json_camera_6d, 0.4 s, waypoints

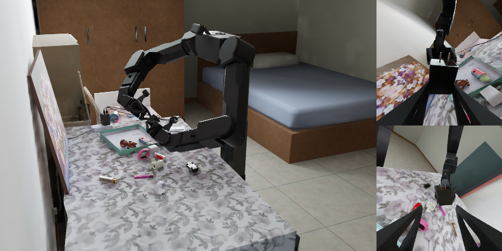R -201 -53 1897, 70 41 -59, -42 -44 -80, 67. L -175 -1 1831, -56 -46 69, 48 50 72, 43. Base. Camera 803, 0 -94 -34
{"right": {"position": [-0.201, -0.053, 1.897], "rotation": [0.581, -0.803, 0.134, -0.418, -0.436, -0.797], "gripper": 0.067}, "left": {"position": [-0.175, -0.001, 1.831], "rotation": [0.678, -0.733, 0.058, 0.477, 0.499, 0.724], "gripper": 0.043}, "base": [0.000, 0.000, 0.000]}

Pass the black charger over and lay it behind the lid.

{"right": {"position": [-0.200, -0.052, 1.897], "rotation": [0.579, -0.805, 0.134, -0.419, -0.434, -0.798], "gripper": 0.068}, "left": {"position": [-0.172, -0.006, 1.840], "rotation": [0.725, -0.689, 0.017, 0.417, 0.459, 0.785], "gripper": 0.000}, "base": [0.000, 0.000, 0.000]}
